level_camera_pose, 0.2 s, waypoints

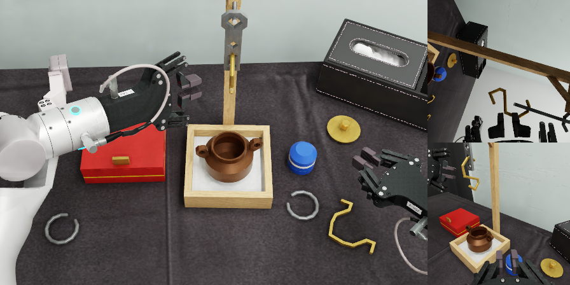R 214 649 407, -67 14 73, 74 0 67, 13. L -28 571 476, 84 18 51, 0 -94 33, 13. Camera 838, 0 83 56, 100 0 0
R553662352433514573574500567013 L493643369584518551500406533013

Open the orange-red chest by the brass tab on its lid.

L493643369584518551500406534015
